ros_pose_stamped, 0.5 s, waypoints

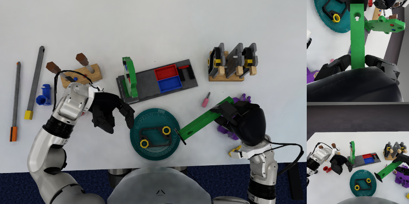R 227 -165 167, 47 62 -63, 49 41 77, 27, tips -12 65 124, -13 100 122, -48 41 56. L 194 96 170, -82 -50 29, 23 -75 -62, 48, tips 11 49 125, 13 107 133, 47 35 55. Camera 155 15 692, 20 -1 -98, -3 -100 1
right_pose: {position: {x: 0.2272, y: -0.1646, z: 0.1668}, orientation: {x: 0.347, y: 0.833, z: 0.416, w: 0.108}}
right_gripper: {position: 0.0274}
right_thumb: {thumb_x: -0.0123, thumb_y: 0.0646, thumb_z: 0.1244}
right_index: {index_x: -0.0133, index_y: 0.1003, index_z: 0.1225}
right_middle: {middle_x: -0.0482, middle_y: 0.0409, middle_z: 0.0558}
left_pose: {position: {x: 0.1936, y: 0.0962, z: 0.1700}, orientation: {x: -0.483, y: -0.350, z: 0.800, w: 0.066}}
left_gripper: {position: 0.0485}
left_thumb: {thumb_x: 0.0114, thumb_y: 0.0490, thumb_z: 0.1251}
left_index: {index_x: 0.0128, index_y: 0.1071, index_z: 0.1330}
left_middle: {middle_x: 0.0470, middle_y: 0.0351, middle_z: 0.0550}

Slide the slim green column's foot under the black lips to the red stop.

right_pose: {position: {x: 0.2256, y: -0.0096, z: 0.2013}, orientation: {x: 0.061, y: 0.911, z: 0.378, w: 0.152}}
right_gripper: {position: 0.0129}
right_thumb: {thumb_x: -0.0122, thumb_y: 0.0647, thumb_z: 0.1244}
left_pose: {position: {x: 0.1935, y: 0.0961, z: 0.1700}, orientation: {x: -0.483, y: -0.349, z: 0.800, w: 0.066}}
left_gripper: {position: 0.0444}
left_thumb: {thumb_x: 0.0114, thumb_y: 0.0488, thumb_z: 0.1251}
left_index: {index_x: 0.0128, index_y: 0.1074, index_z: 0.1331}
